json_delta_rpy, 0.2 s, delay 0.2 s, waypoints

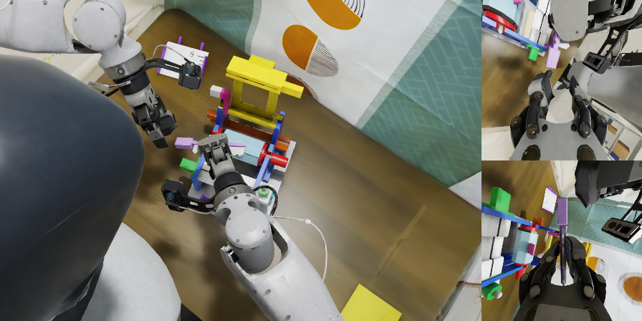R 376 42 225, 56 75 -36, 20 31 93, 10. L 321 120 248, -28 -59 -76, -60 -51 62, 30. Camera 113 -203 1105, 28 19 -94, 55 -83 0

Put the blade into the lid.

{"right": {"position": {"x": 30.5, "y": 26.3, "z": 25.0}, "rotation": {"roll": 12.1, "pitch": 2.0, "yaw": -12.2}, "grip": 0.00}, "left": {"position": {"x": 27.8, "y": 30.5, "z": 20.0}, "rotation": {"roll": -3.3, "pitch": 13.0, "yaw": 10.4}}}
